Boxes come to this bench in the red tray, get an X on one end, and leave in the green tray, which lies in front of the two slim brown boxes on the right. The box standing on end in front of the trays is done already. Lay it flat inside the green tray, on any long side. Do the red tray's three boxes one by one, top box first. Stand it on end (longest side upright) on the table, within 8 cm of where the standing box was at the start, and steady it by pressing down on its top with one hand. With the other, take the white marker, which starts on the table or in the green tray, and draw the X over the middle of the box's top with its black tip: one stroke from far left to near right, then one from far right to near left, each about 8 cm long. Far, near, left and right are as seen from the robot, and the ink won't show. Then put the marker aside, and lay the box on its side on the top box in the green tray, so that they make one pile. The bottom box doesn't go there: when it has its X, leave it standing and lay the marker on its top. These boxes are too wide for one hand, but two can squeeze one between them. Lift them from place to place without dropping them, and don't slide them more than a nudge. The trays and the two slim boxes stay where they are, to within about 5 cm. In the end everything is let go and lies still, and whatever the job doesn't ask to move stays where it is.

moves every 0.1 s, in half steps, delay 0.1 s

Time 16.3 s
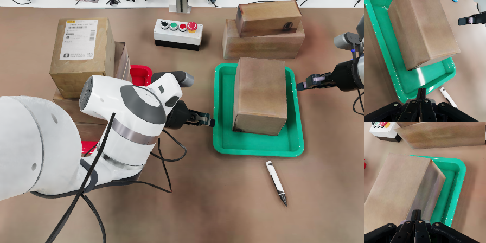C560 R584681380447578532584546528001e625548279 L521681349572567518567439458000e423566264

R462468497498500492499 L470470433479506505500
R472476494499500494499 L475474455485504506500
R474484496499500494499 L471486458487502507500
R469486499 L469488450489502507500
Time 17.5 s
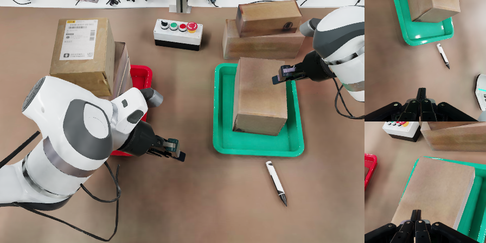C560 R563670379453582531588539528001e621546273 L500671321566575501572437471000e393548261

R449486500503500497499 L439496453504496507500
R465492500 L455494468
R469494501501500498499 L457500473505496505500
R463490501 L450504473508494506500
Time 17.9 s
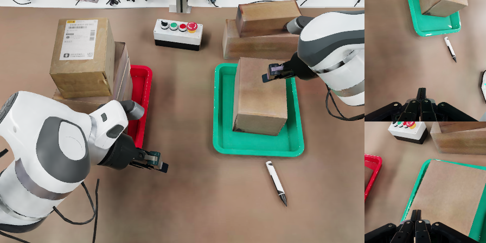C560 R555667378454583532588538529001e620547273 L490670314563578504575440472000e383545260

R449486500501502496499 L435502460510492508500
R465492500 L454498472507494504500
R469494501 L456500478507494504500
R463490501501500498499 L448504473508494506500
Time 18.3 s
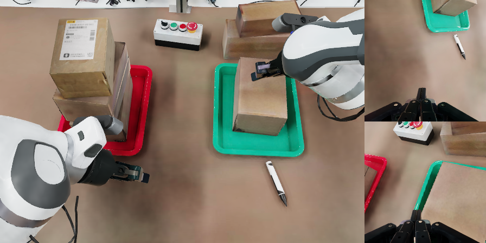C560 R548665378456583533589536529001e618547274 L479671308559580511579445472000e374544260

R449486500 L433502462510494506500
R463492499 L455498474507496504500
R470494503 L455498484507494504500
R464490504501500498499 L444502482510494506500
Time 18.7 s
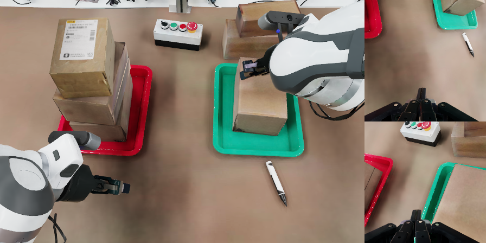C560 R540662377457584534589535529001e617547274 L468672303555581517582450473000e368544256

R448486498 L429500472512494505500
R465494498 L453496483509496502500
R470494503502500500499 L450494496511496502500
R462490505504500499499 L441494504513494503500
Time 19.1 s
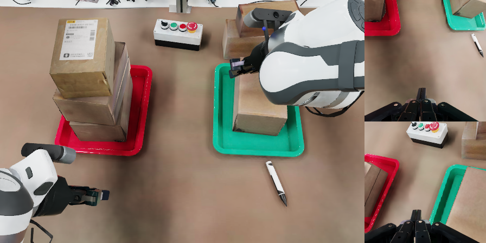C560 R532660377457584534589533530001e615548275 L457672299552582525584454472000e362544247

R445486501 L424490508515492503500
R465494500 L451492501511496502500
R470494505502500500499 L460488520510498500500
R462490505504500501499 L458486541512498499500
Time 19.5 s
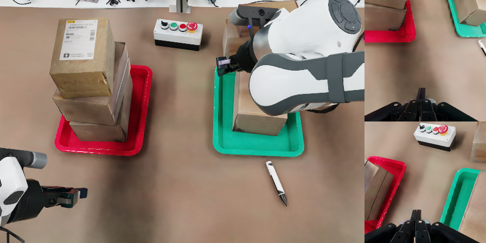C560 R525658377457583536589533531001e612549276 L445670301550580533586457472000e354546237

R445486501 L445480554516498498500
R463494501 L464488531512500497500
R470494505504500501499 L476486537510502498500
R462490505507500502499 L480482552510502498500
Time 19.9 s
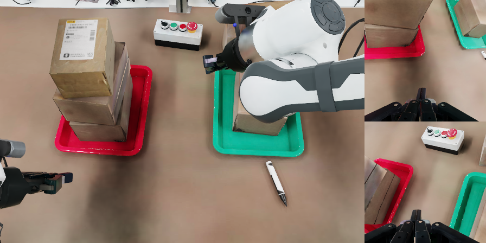C560 R516656377457582537589533532001e610550277 L437667309551576540586459468000e348549231

R447490502507500502499 L472476571511500495500
R464496503 L481486548509500496500
R467494508505500503499 L482488545509502496500
R460490505505498505499 L482484554509502496500
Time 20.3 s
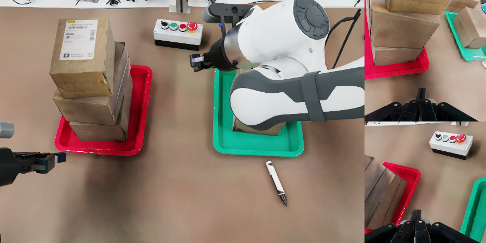C560 R509654377455580540588533533001e606552278 L433663320553571546584459465000e347549230

R447490502507498504499 L476476570511502493500
R464494503 L485484549507502496500
R466492506505500503499 L486486546507502496500
R460492505508500506499 L482484556510502498500
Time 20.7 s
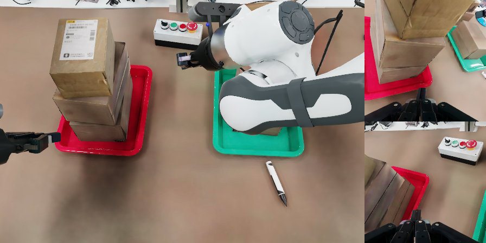C560 R501652377453577543587534535001e603553279 L429659331556566549582458462000e349549230

R446490505508500508499 L476480573511502495500
R462498503505500505499 L483488551507502496500
R467492508505498503499 L486488546507502496500
R461490509508498506499 L482482556509502496500
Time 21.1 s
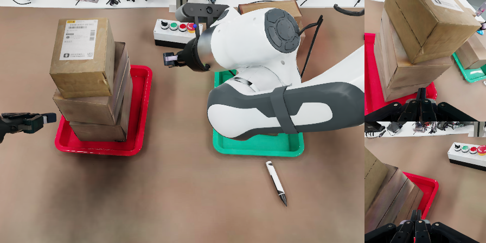C560 R493650378450574545586536537001e599555280 L426656342559561553581458459000e351548232

R446490505510498508499 L476478573511500495500
R462498503508500506499 L485490551508502498500
R466494506507500504499 L486488546508502498500
R463490507508500506499 L482484554509502496500
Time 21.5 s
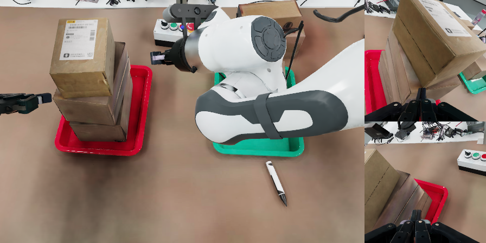C560 R484648379446568549584537540001e593559281 L422652353561556556579459455000e355546236

R450492506510500508499 L474480572511500493500
R464498504508500506499 L485490549505502497500
R473496507505500505499 L488490544506502499500
R477494508505498505499 L486486544507502496500
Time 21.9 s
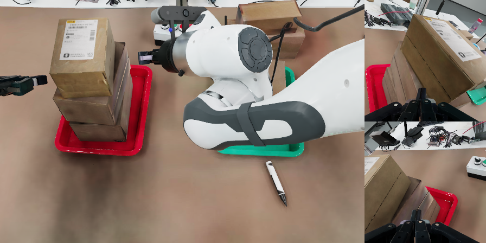C560 R477647379443564552582539542001e589561281 L418649364563550559578459452000e357545241

R470494505505498505499 L483488549507502496500
R476500504505500505499 L488494538506502499500
R482498504 L492492529
R488498501 L496496517
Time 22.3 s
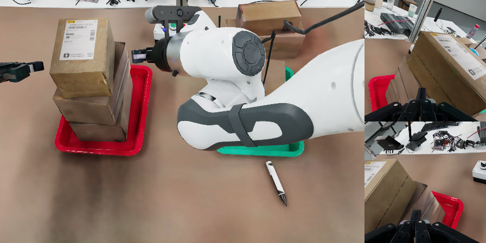C560 R473646380441560554580540544001e587564282 L415646372565546561576460449000e358544246

R488498503503500503499 L495500515502500500500
R488498503 L497498515
R486500501 L494496518503500497500
R488500501502500501499 L495498515
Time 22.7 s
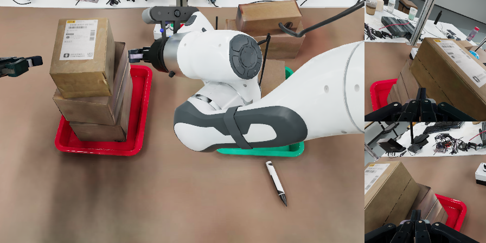C560 R471646380440558554580540545001e585565282 L414645375565544562576460449000e359544247

R488498503 L495498515
R488500503503500503499 L495498515502502500500
R490500502 L497498513
R494500501 L498504507
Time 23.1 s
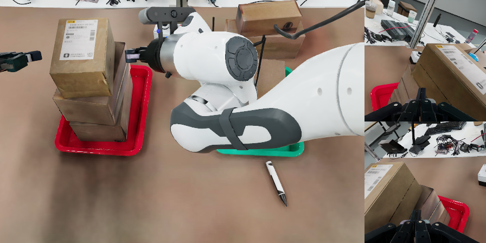C560 R469645381439557555579541546001e584566282 L414644378566543562575460448000e360544249

L500502502
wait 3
R487506499 L513506501
R477510499 L523510503
R458516498 L540516503
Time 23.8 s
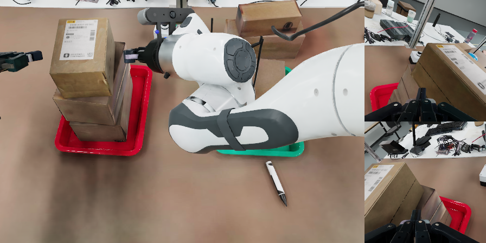C560 R467646381439556555579541546001e582568282 L416645378567543561575459447000e361544251

R451518499 L548520505500496502500
R455512501500498500499 L544514504
R466504502 L536506504
R478496503 L521498503
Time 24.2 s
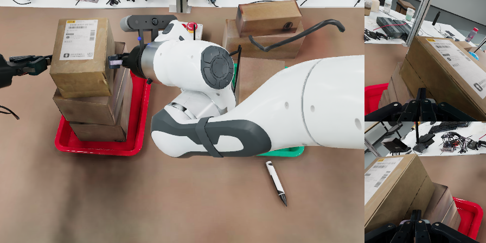C560 R458649380438556555578541546001e577573282 L425648378565543562576460448000e365543255

R479498499 L517500502
R479502497 L519500502
R477502497 L525500502
R480498494 L525496500
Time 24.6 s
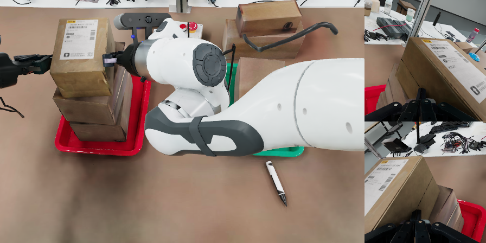C560 R456649381439556555579541546001e575574282 L426648379564543564577461450000e366543256

R482494492 L526492496
R483478488 L527474493499506496500
R483460488 L527456493501506496500
R483446488 L527444492501506496500
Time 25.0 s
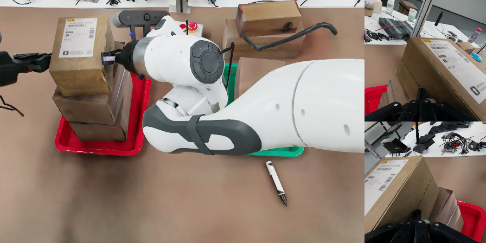C560 R456646382439557555579540546001e575574281 L426645380564544563577461450000e365543255

R482448486 L526446490
R483470488 L527468492
R485488489 L527484493
R485498489 L527494493
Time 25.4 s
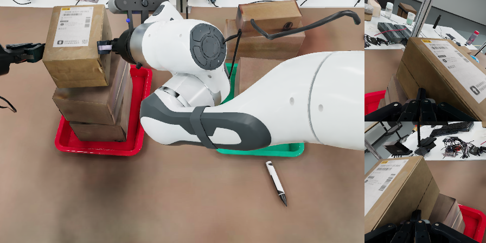C560 R456640382439557555579540546001e577571280 L426639380564544564577461450000e362544251

R483496490 L527492493
R483494490 L527490493
R483494490 L527490493
R483494490 L527490493
R483494490 L527490493
R493488473494498501500 L538484479493504496500
R506482457488498501500 L548480462486502495500
R521472440479496499500 L562470442480504494500
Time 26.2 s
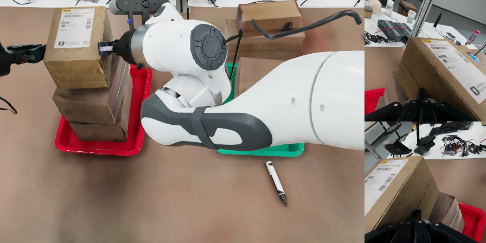C560 R458639379440560553580542544001e580568279 L427639377563547562577458453000e361544250

R525468432475496498500 L569466434478504493500
R525470432475496498500 L567470435476504493500
R523472433477496499500 L567472435474504494500
R523476433475494500500 L566472433473504492500
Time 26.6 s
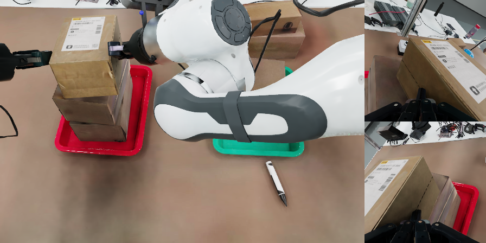C560 R465635369441569542580546537001e590559276 L435635367564554556577450460000e356545244

R525474432475494500500 L566470431473504492500
R524476430473496500500 L565472429473502492500e486508458
R524482430473498500500 L565478429472502494500e499508453
R520488436475496500500 L560482434474504494500
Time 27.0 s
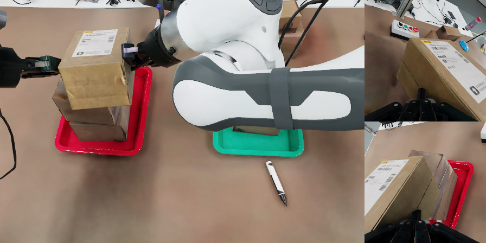C560 R475631356442578525581552528001e602552272 L445632354565562544575440473000e351546238

R518490438475496500500 L561484436474504494500
R520494436471496501500 L562488434471502492500
R517498441475496500500 L557490439474502494500
R515500443475496500500 L556494441474502494500
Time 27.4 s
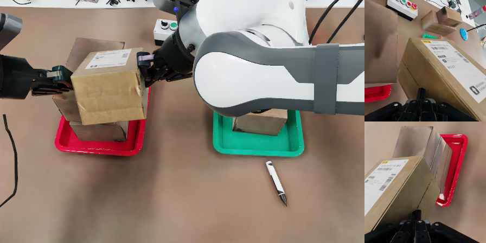C560 R483631345444582509582554520001e609548269 L453632343567567532574434485000e352547232

R516508439473498500500 L557500439470500495500
R513510443476498502500 L554502444474500494500
R512514448476498502500 L553506448476500493500
R512524446471498501500 L553516446471500492500
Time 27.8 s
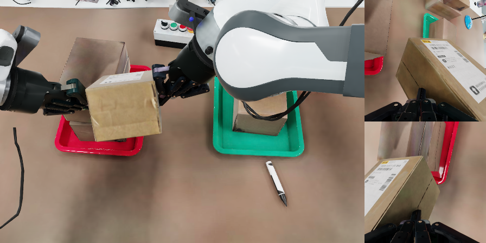C560 R490634336446584493583555511001e613547267 L460635332568570520572431499000e354547231

R511524450473498500500 L552516451474500494500
R510526456478500501500 L549518457476500493500
R510534454475500500500 L551526455473500492500
R510538454475498500500 L549530457476500493500
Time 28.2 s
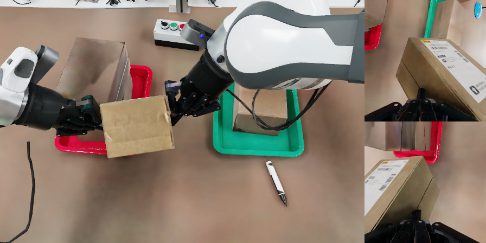C560 R496642326448582477584554501001e614547268 L467643323569572506570430514000e357546236

R506540464476498502500 L545532467478498493500
R503544462476500502500 L543534465478498493500
R505554462475500500500 L543544465475500492500
R494530477486500501500 L535518481486500493500
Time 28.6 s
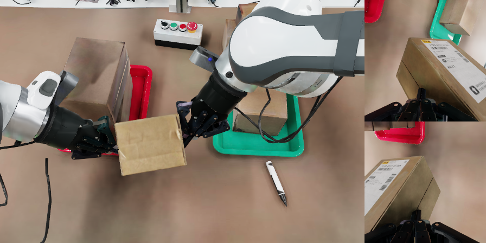C560 R502653319450578462586551493001e612548270 L472654315571571495569433527000e362544243

R493528481486500501500 L534518486486500493500
R496538474482500500500 L536528477482498494500
R502562467475500500500 L540552470478498493500
R493542481486500501500 L534532486486498493500
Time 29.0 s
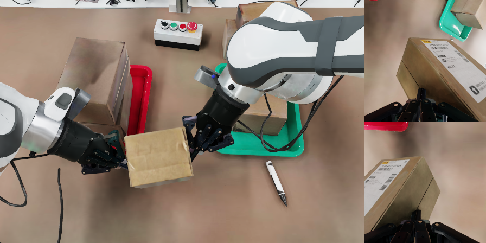C560 R505663315452573452587548487001e609550274 L475664310572569487568436536000e369543250

R493532481486500501500 L534522486486498493500
R496538474482500500500 L534530479482498492500
R501562469475500500500 L539552474478498493500
R496544482484502502500 L533534490486500493500
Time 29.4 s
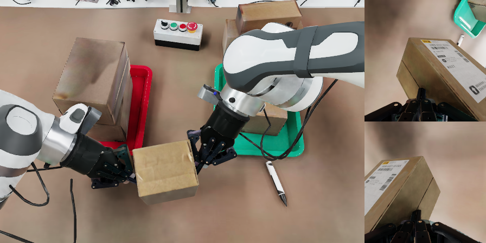C560 R508673310453567442587545482001e604553279 L478675305573565480566440545000e378544258

R494536483488500501500 L533526490488500493500
R495538479486500501500 L532528486486498493500
R496554474482500500500 L535544481484498494500
R494544485486502501500 L531534493488498495500
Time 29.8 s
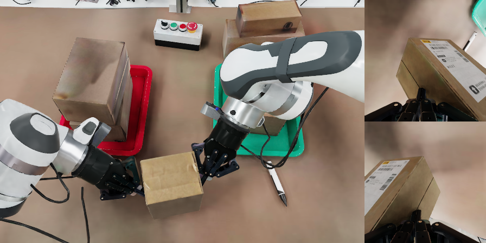C560 R511684307454561435588542478001e599557285 L481685301574562473566444551000e387547266

R488524493494502501500 L527518500494498493500
R485518495 L521512503497498495500
R483522496498502500500 L519514504
R485520495 L520510506
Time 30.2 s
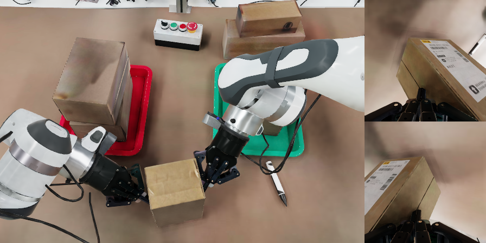C560 R512689306454560434588541476001e596561289 L482691300574561471565445553000e394550272

R483512496 L520504506
R483502496 L520494506499498494500
R483504496 L520496506
R483508498 L520498507
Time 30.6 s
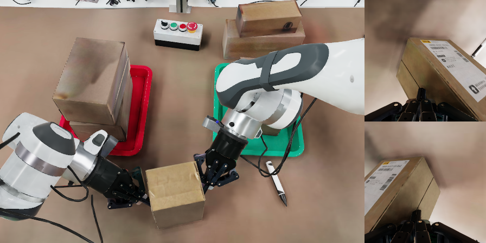C560 R512692306455559433588541476001e594563290 L482693300575560471565445553000e396551274

R483512498 L520502507
R483510498 L520502507
R482504500 L518496508
R482502500 L519494510
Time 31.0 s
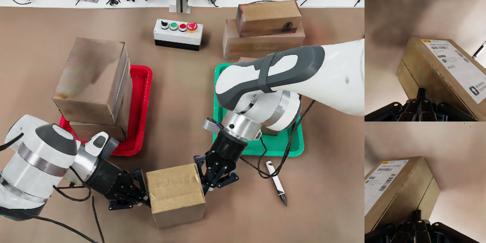C560 R512694305455559433588541476001e594564291 L482695300575560471564445553000e397552275

R482502500 L518494508
R482502500 L518494508
R482502500 L518492508
R481502498 L518492508
R481502498 L518492508
R481502498 L518492508
R500502502 L501492504
R518502506 L482492502
R546500512 L461474499505502497500
R571498512502498500499 L443458495510504498500
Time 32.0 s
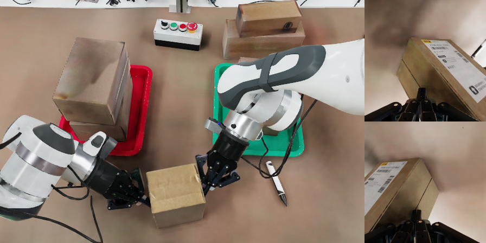C560 R515694307453559434588542475001e595563291 L479694300576559472564444552000e395551273

R557494507 L457460494508504498500
R537496501511494495514 L481454498510504500500
R529500499518492490509 L501446506515508501500
R535500500523490486506 L504424509518508500500
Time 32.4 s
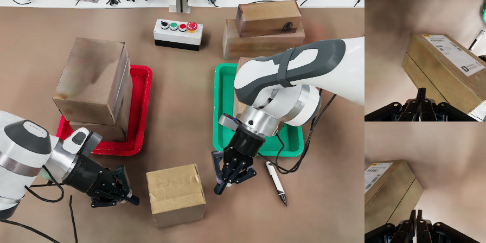C560 R524694308456563435589541480009e599560290 L474685300575560473565439546000e386547267

R542498502522490489507 L499424504518508498500
R547500507522492489508 L499432504518508498500
R549500507520492489510 L502432508516508500500
R552498512522490489512 L528444506513506501500
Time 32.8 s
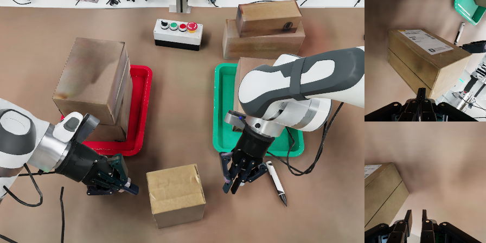C560 R533694310467577445593536494020e603554283 L475668302575562477566432532000e375544256

R555500516521488487509 L550460504510506500500
R551500515520490489507 L557478505508504500500
R556500519522490489509 L539508507
R564502528525488486509 L519532504
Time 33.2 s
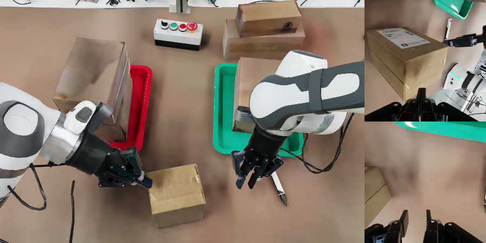C560 R543694314477586455595529506031e608551277 L485663303574563479567430526000e375544254

R552502520518492488507 L510536500
R548504519518490488504 L509518504
R553512524521488487500 L503506503
R545510518520492487500 L498506500
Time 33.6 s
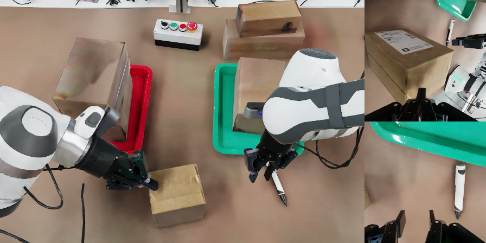C560 R554695319488594467597518518043e612549274 L486668303574563478567430526000e379544258

R533508511516494490500 L500508500
R530510515516492488500 L500506500
R533514517516494488500 L500506500
R527508510510496491500 L500506502
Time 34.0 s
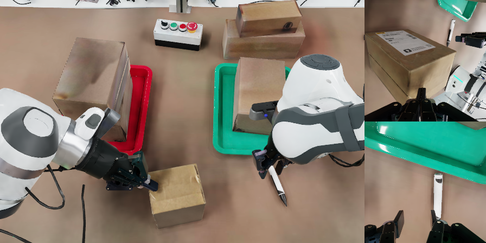C560 R560697322497597477597509524043e614548273 L486669303574563478567430526000e380544258

R516504506507496496500
R514504505505496495500 L500504502
R514504505507498494500 L500504502
R516506506507498494500 L500506502
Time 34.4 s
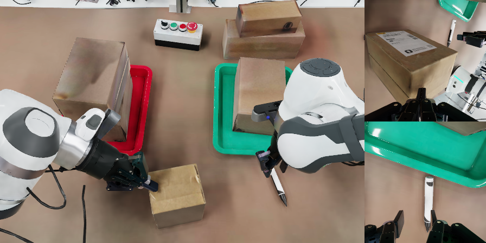C560 R563698323500598481596505527043e614548272 L486670303574563478567430526000e380544259

R514506507507498496500 L500504502
R514506507507498494500 L500504502
R514504505507496494500 L500504500
R509504502 L500504500
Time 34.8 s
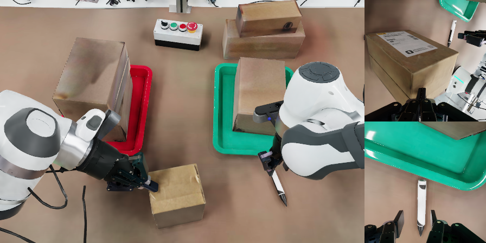C560 R565700325504599486596500529043e614548272 L486670303574563479567430526000e381544259

hold
hold
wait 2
R501504498
R503510495500502500500
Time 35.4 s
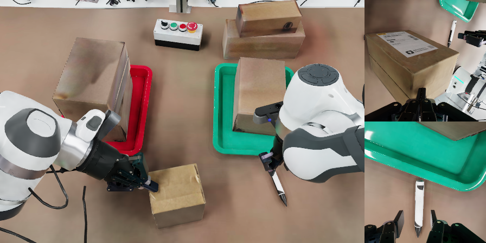C560 R566700325505599486596499529043e614548273 L486671303574563479567430526000e381545259

R502514493
R502516493
R501516494
R501514494500502500500
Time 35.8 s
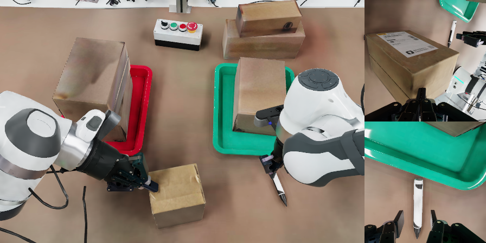C560 R567703323505599487596499529043e613548273 L486671303574563479567430526000e381545259

R501510496
R499510496
R501512496
R501516494
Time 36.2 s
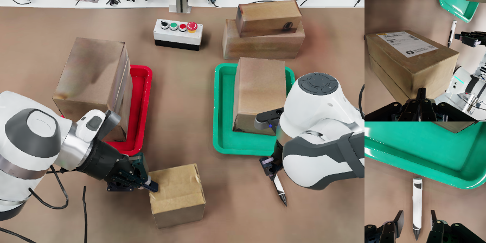C560 R567705323505599487596499528043e611549274 L486671303574563479567430526000e381545259

R501516494500502502500
R499516494
R501516496
R501516496
